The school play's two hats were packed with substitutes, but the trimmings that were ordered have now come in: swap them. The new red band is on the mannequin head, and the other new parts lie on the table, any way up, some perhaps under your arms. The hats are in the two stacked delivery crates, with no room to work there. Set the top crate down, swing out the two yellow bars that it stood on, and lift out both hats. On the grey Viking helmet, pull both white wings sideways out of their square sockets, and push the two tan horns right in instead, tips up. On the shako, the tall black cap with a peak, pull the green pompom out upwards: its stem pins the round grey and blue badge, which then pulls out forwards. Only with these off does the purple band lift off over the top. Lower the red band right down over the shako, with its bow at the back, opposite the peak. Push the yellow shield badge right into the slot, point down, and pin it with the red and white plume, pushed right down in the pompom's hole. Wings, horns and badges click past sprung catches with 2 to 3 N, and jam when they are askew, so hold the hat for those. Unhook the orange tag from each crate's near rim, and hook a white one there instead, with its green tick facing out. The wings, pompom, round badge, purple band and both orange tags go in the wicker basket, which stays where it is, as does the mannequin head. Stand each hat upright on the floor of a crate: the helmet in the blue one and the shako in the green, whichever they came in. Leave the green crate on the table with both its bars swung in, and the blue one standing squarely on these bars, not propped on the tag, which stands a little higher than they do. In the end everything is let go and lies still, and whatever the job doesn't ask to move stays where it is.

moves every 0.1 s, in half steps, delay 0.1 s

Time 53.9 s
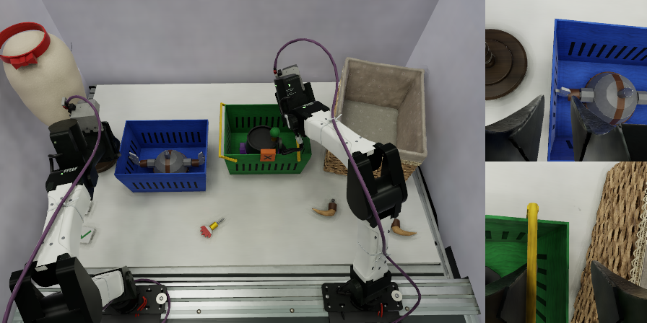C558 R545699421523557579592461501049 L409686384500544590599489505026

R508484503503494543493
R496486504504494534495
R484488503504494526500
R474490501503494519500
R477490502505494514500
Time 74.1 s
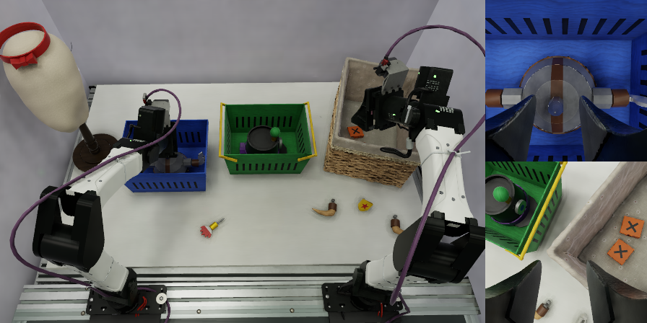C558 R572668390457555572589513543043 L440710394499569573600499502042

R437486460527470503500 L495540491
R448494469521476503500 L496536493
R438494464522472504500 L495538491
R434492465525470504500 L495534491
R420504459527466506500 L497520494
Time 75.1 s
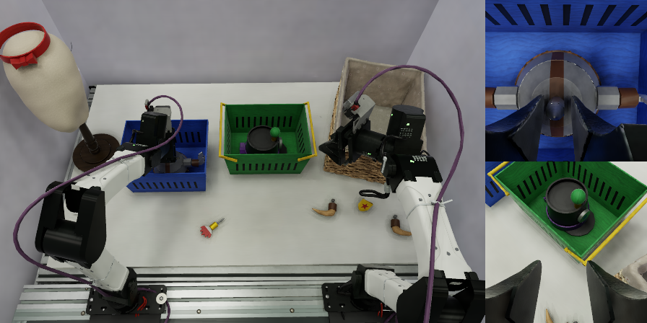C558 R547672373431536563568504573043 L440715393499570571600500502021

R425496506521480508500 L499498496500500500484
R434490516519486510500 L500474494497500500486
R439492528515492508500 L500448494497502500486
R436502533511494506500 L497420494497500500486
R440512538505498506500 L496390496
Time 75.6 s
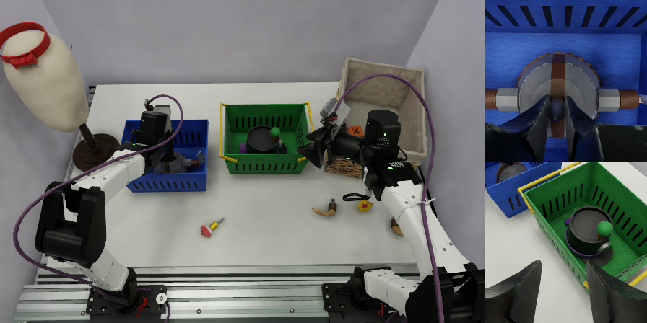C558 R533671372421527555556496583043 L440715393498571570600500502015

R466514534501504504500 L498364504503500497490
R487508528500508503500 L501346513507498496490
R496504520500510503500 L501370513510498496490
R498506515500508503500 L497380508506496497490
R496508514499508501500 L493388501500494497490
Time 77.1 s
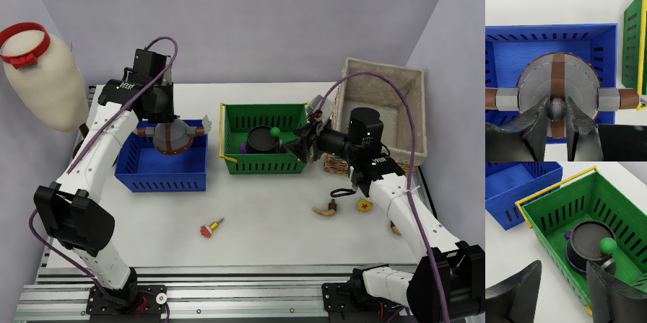C558 R527673377421525556556496582044 L449675395505576565600496497015

L593460508511528488490
L579460510512524486490
L586458512514526485490
L587456513514526485490
L601452517515532484490
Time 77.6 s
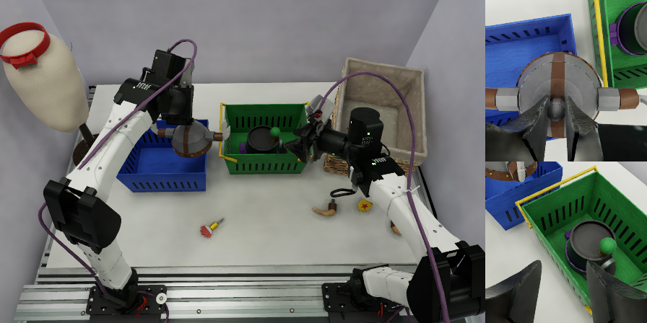C558 R527673377421525556556496582044 L462676393517577562598491485015

L588452518516528485490
L590452513516530485490
L591452515518532484490
L602446518519536483490
L588448518519530483490
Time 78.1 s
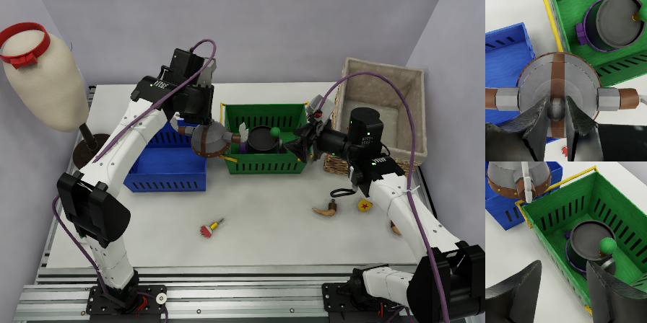C558 R527673377421525556556496582044 L476675393529576558595486471015

L593450516518532481490
L588450515518530481490
L590448516519532483490
L588450515519530483490
L569450511518524484490
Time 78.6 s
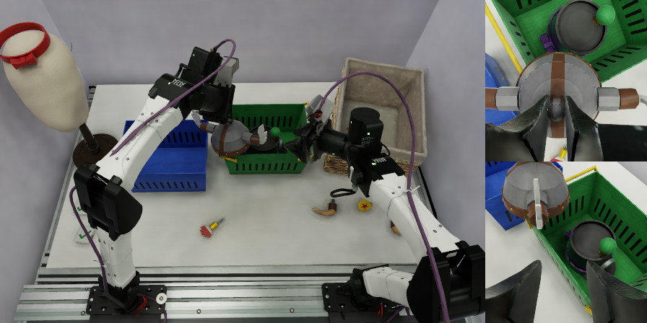C558 R527673377421525556556496582044 L490676394542573554588481457015

L556450512518520484490
L549450513518516487490
L549450515519514485490
L550452514519514485490
L548456511518514487490
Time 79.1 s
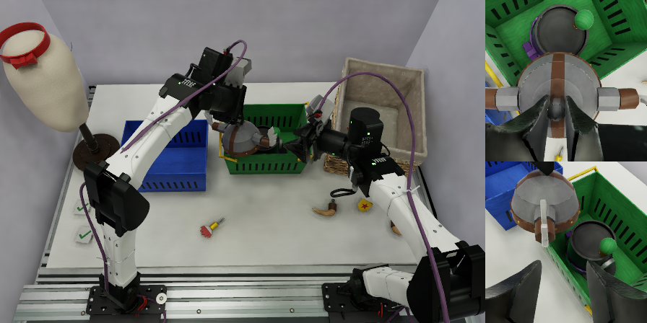C558 R527673377421525555556496583044 L497676394548572551584479451015

L543456512516514488490
L543456515516514488490
L543456515516512488490
L536454510516512488490
L529450509516510488490
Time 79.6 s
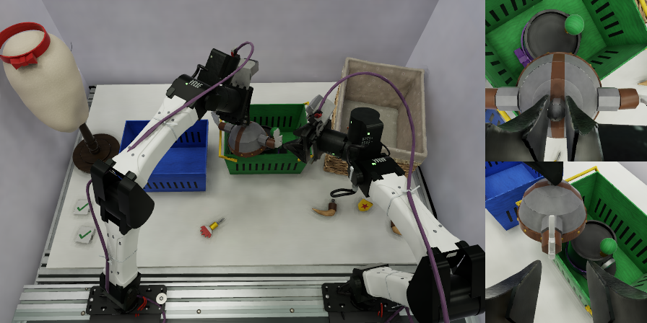C558 R527673377420525555556496583044 L501677394550571549583478448015

L528446510518510487490
L523446511518508487490
L525446513518508487490
L523448511516508488490
L521450508515508489490
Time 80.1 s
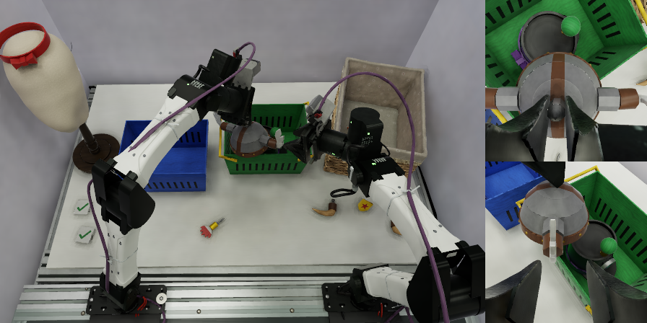C558 R527673377420525555556496583044 L502677395551570549582478447015

L517460507513506491490
L510480505506504495490
hold
L497502497
L496502498
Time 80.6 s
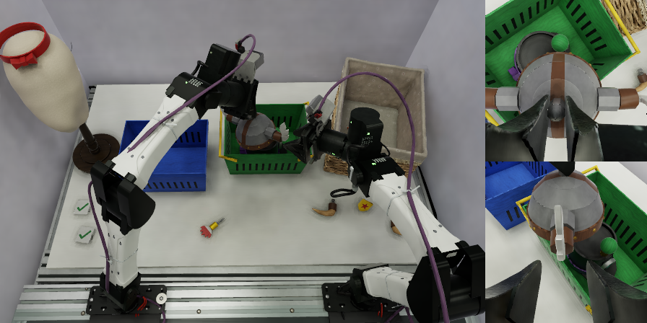C558 R527673377420525555556496583044 L505671396557564552578478442015

L494502500
L494502500
L496502498
L496504498
L496506498
L496506498
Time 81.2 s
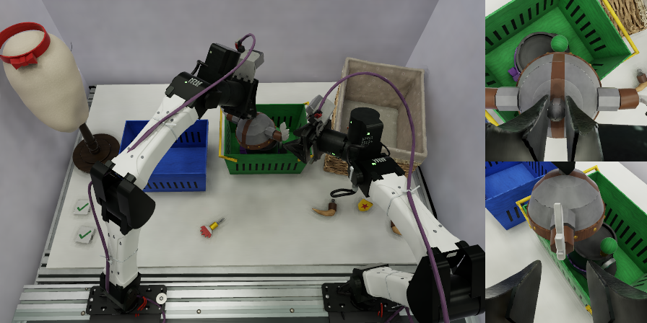C558 R527673377420525555556496583044 L505670396557564552578477442015

L497506500
L497504500
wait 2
R490504504504502504500
R480508505507504507500
R473510508508504509500
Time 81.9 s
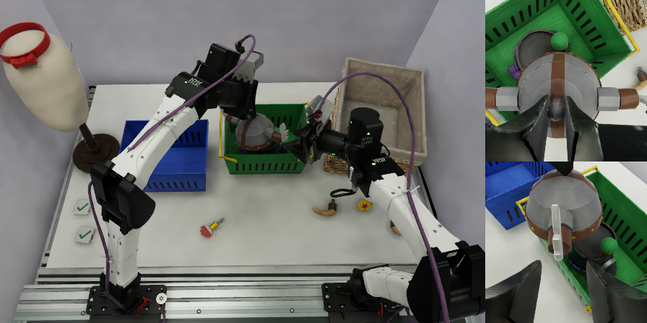C558 R526674377420524555556496583044 L505671395556565551579477442015

R474504516509508510500
R479492527509510510500
R484492530507510507500
R487492530504510507500
R490492528503510506500
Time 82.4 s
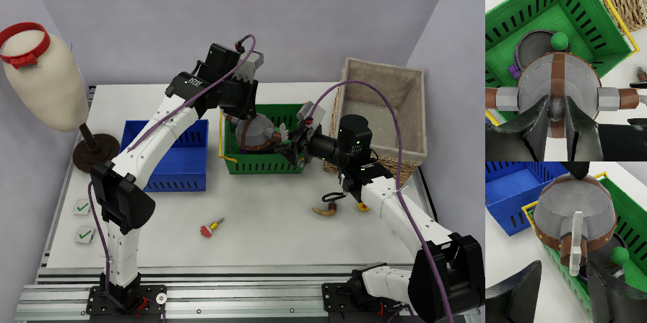C558 R521677377419521554555496584044 L505671395556565551579477442015

R494488524504508504500
R498484518504508504500
R500482518504508504500
R501480516505508506500
R501480516505508506500
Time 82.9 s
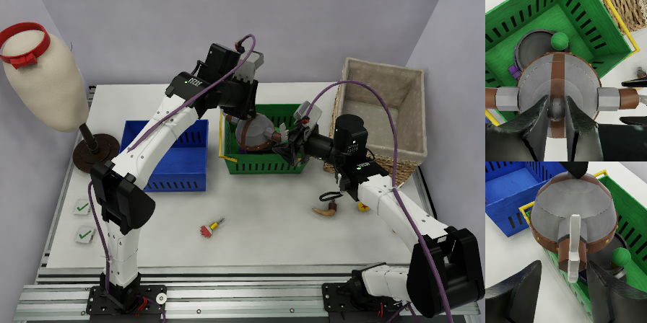C558 R520678378419522555555496583044 L505671395556565551579477442015

R501480516505508506500
R501484513504506504490
R501488510503504503490
R500492506501502501492
R500494503
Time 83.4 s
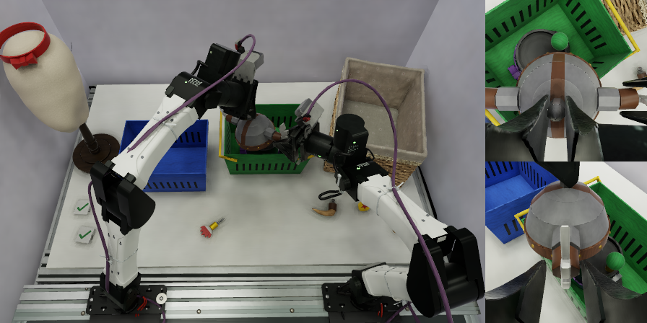C558 R520677380420519558558496581034 L505671395556565551579477442015

R499494501
R499494501
R499496501501500499466
R500498500501500499466
R500502500500498500477
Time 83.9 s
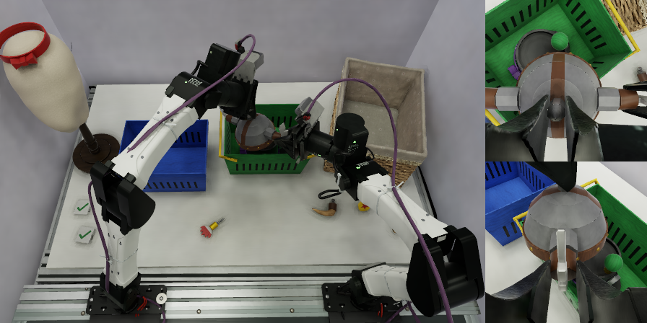C558 R520676380421518558559496581023 L505671395556565551579477442015

R501502499500498500477
R500502497500498500477
R511496488497502494490
R521490478495506491490
R534484466492508488490
R542482460494510487490
R545482460494510487490 L497502503
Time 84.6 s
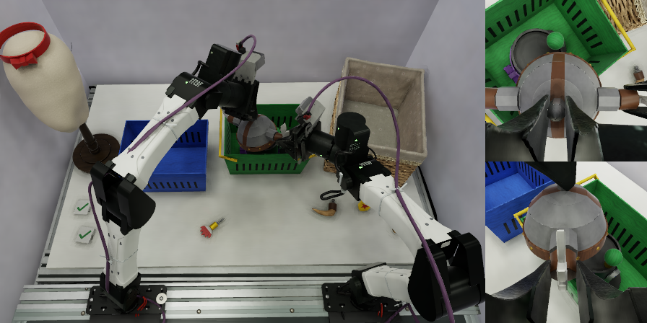C558 R522675378422522559560496580024 L507671394558564550577476441015

R536484468496508490490 L490504509503496503490
R531486475499504493490 L487504512504496504490
R529494479 L491502508
R529500482 L497496503
R528500480 L504494499
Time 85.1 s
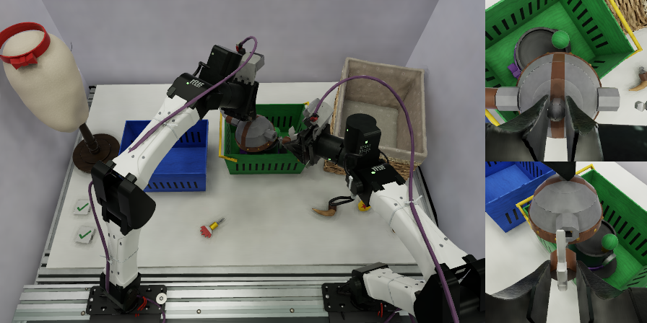C558 R526672374425526561563496578024 L505672395555566552579478443015

R522500477 L506494497
R520500474 L506494497
R517502474 L504494496
R513506478 L504496496
R507510481 L504496496
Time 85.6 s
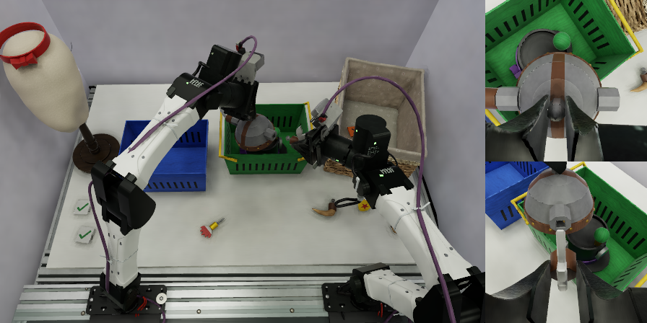C558 R530670373427525563564495576024 L505672396555565552579479443015

R504512483 L504496496
R504512486 L504496496
R504512486 L503496497
R504510486 L503496497
R505510488 L503498497
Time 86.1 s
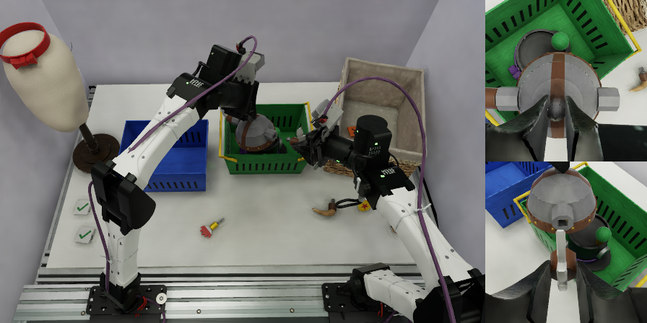C558 R530670372426526562563495577024 L505671395556565552579478442015

R502510490 L501498499
R502512493
R500512497
R500508500
hold
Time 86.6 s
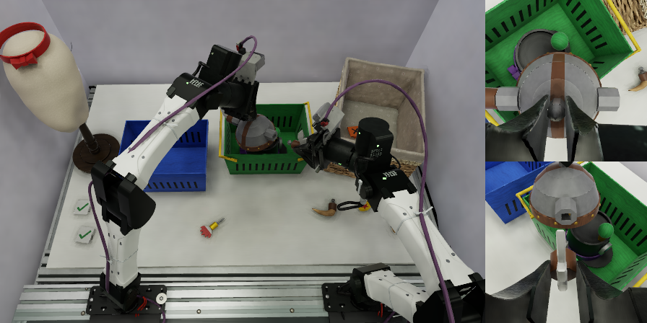C558 R531671370426527561562495578024 L505671395556565551579478442015

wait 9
R523494517 L496484490504502502490
R544492531500502500490 L495468480508504503490
R564490545499504499490 L494462473512504505490
R569486551497502497490 L490454468515504508490
R559480541 L489454464516504509490
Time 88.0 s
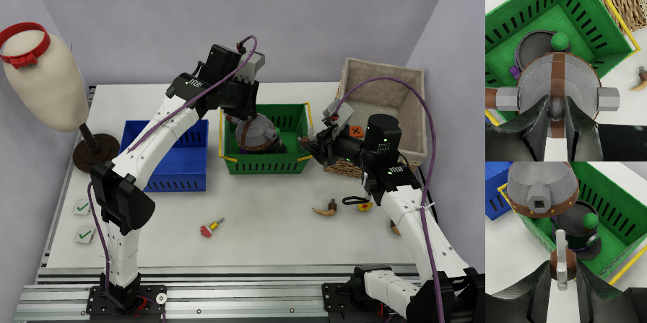C558 R540673376430528565567496574024 L505670395556564552578480441015

R557482537499496496490 L487468461516506512490
R558490534496496496490 L484486461515506516490
R563494535495498494490 L484500464515504519490
R567496536493500493490 L488502468517504519490
R569500535491502492490 L490502471519504518490
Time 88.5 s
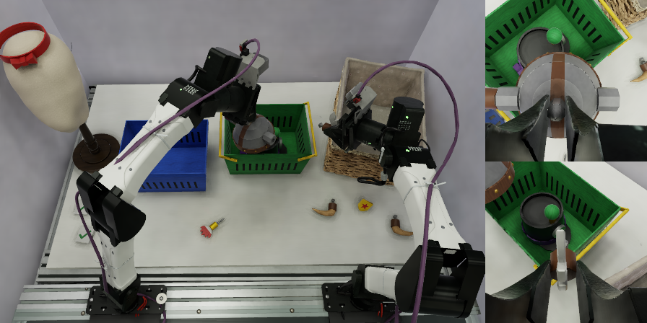C558 R554672386434531568571496571024 L505665387556562555576489436015

R570502534489504491490 L491500475519506518490
R569506532488506492490 L490498480520504517490
R569510532486506491490 L490498482522504518490
R569512532486508491490 L491504481522504518490
R546506521489504494490 L491500490518502514490
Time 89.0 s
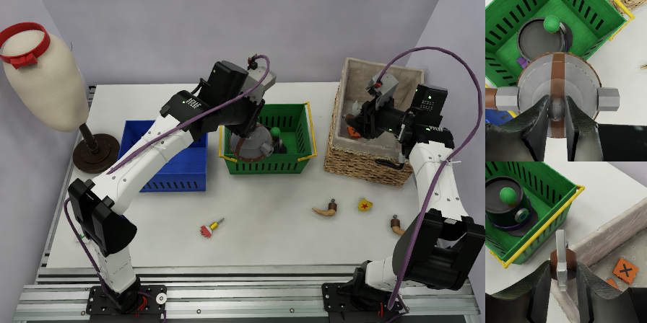C558 R571673394442539572576495565024 L505666381554563556572500431015

R547512522488508492490 L492500491518502514490
R554516527486510491490 L491502492519502515490
R570518542485516486490 L489506485519502518490
R575530551484520485490 L493508480520504520490
R574540552481522485490 L493506480520504520490
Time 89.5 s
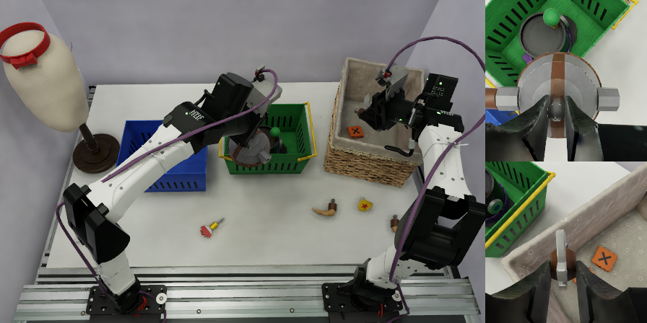C558 R581676401448545572580495560024 L505668377551563558568511428015

R566542553481522485490 L491504484522504518490
R555546558482520486490 L488504487522504518490
R548552562485520486490 L486506488522504518490
R540556563485518486490 L488506487523502520490
R529560565489516488490 L488506487523502520490
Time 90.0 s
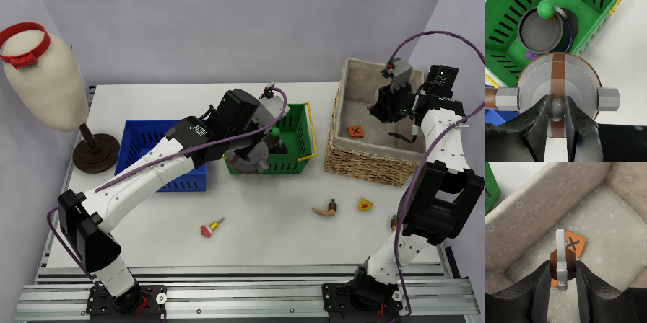C558 R594686412461557573586494550024 L505671371550563560562522425015

R517558570493514490490 L489506488523502520490
R509556570495514491490 L488506489523502520490
R506556567499510493490 L486506491523502520490
R506558564500508494490 L485506489523502520490
R505562560502506496490 L486506488523502520490
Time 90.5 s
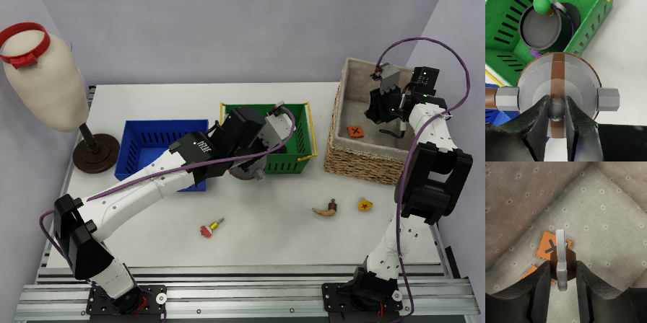C558 R597702422469564570589494546024 L505673367548562562555534424015

R505566557503506497490 L486506488524502521490
R503568557504504496490 L487506485524502521490
R500552551506504495490 L486506491523502520490
R499544547506502495490 L484508488523502522490
R498540542506502495490 L482508486527502524490
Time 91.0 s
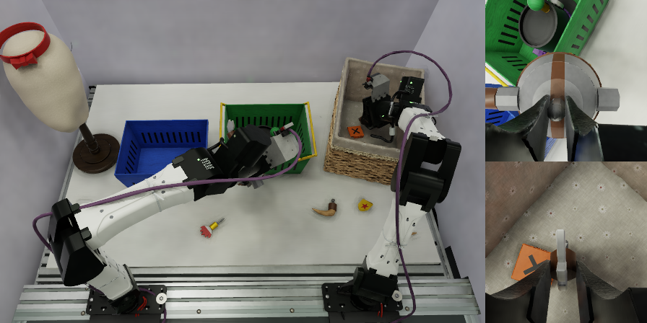C558 R598718429471566569590493544024 L506676362547560565546546424015

R498522534507502496490 L483514475534506532490
R497508527506502497490 L485520465539510538490
R495492521506502497490 L484512476534506532490
R493488517 L482508483534504532490
R492490515 L479504492534502529490
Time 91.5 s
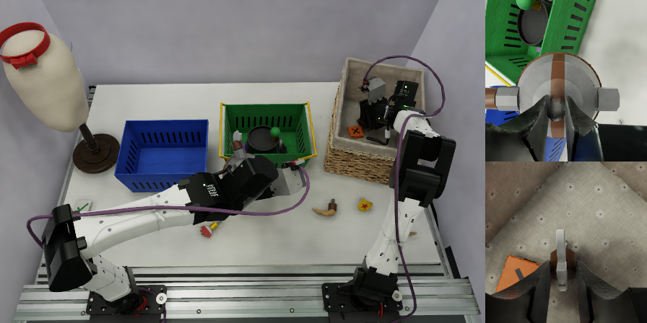C558 R599723432472566570590491543024 L507681353545558567530561427015

R492492512 L477506489534502529490
R492492512 L478504493528500523490
R495492510503500500524 L480500496526498520490
R501494507503500500524 L479498500524496518490
R503500503500500500522 L479500497523496520490
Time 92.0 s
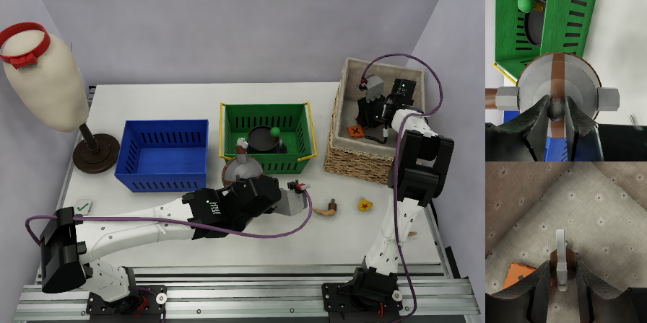C558 R598721433473565571590490543034 L507683350544555571518572433015

R503504500 L479502495523496520490
R503506497 L479504495523496520490
R500508494 L478504496523496520490
R500508492 L476502500520496520490
R500508492 L476498506516494515490
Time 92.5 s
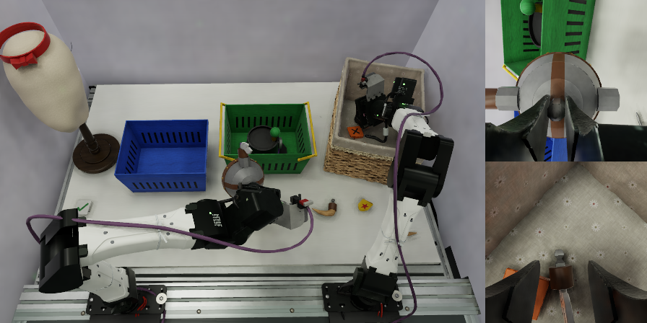C558 R598721434473564572590489543046 L507685347544552573511578438015

R500508492 L475494509514492512490
R500508492 L475494509514490509490
R500506494 L475496509511490509490
R500506494 L475498509511490509490
R502504496 L478498509508492509490
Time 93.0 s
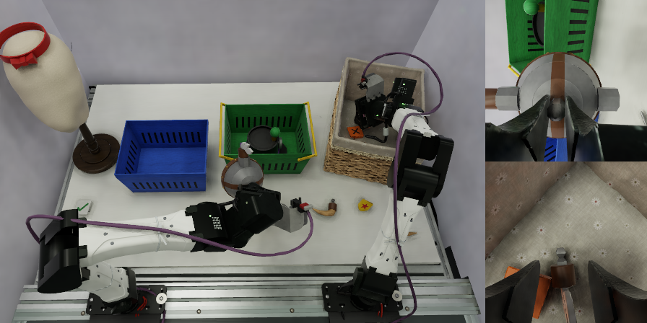C558 R598721434473565571590490543046 L506684347543550575509580441015

L481498506507492507490
L487498504505494506490
L493500501
L496502498
L497504500
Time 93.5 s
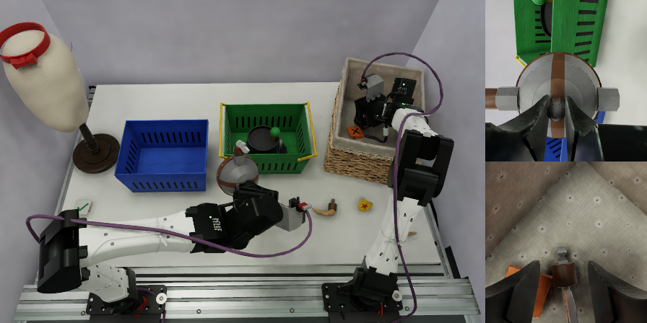C558 R598721434473565571590490543046 L504683347539548579509583445015

L499506499
L500506500
L500506500
L501504499
hold
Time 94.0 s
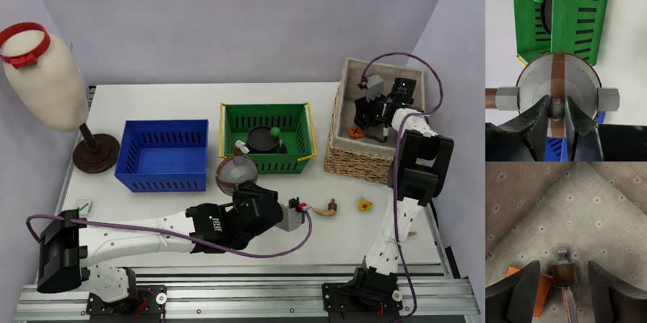C558 R598721434473565571590490543046 L504684347538549579508583445015

hold
hold
hold
R498478491 L504510483509508510490
R497456481500500503500 L503518468519514521490
R493428471 L502526455528520528490
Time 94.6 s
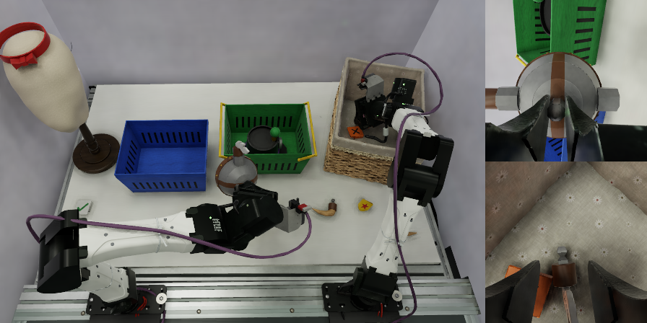C558 R598722433473566570590491543046 L504684346538549579505584446015

R493398466504500504500 L501522453534520532490
R493390471508500503500 L499502472530512521490
R493376474513500502500 L498492477533510519490
R492382473513498502500 L499494474537512520490
R487382471510498502500 L495506464540514526490
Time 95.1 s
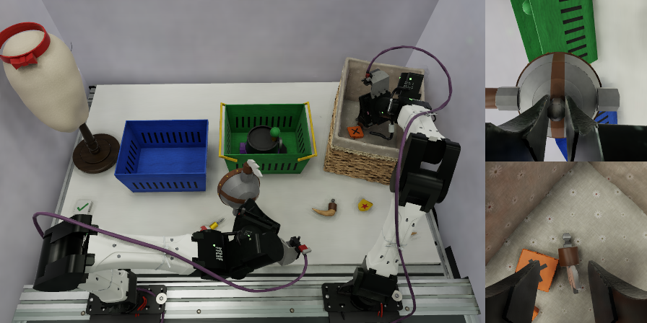C558 R598712429473566570590491543046 L505691337540545580481589459015

R487376471508498503500 L497512457541518531490
R488390481510498502500 L497500473533510522490
R483378478513498502500 L498500480529508517490
R475372469513498502500 L497502484529504517490
R470364457510498502500 L497512479529506520490
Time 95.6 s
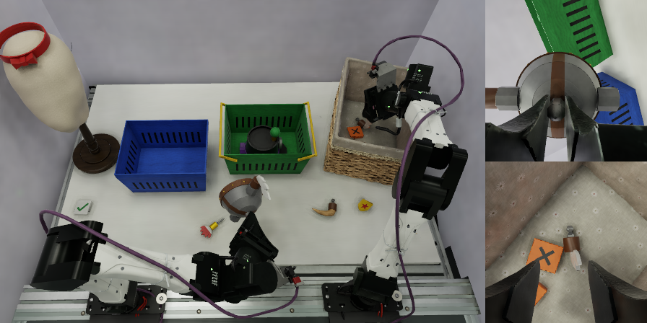C558 R597702425473566570590492543046 L504693330544537582463591479015

R475374466511498503500 L497514481524506518490
R467380460510498502500 L497516481524506518490
R455396447505498503500 L495514480524506518490
R444402432501498507500 L496520471527508521490
R451414445503498506500 L497516479520504517490
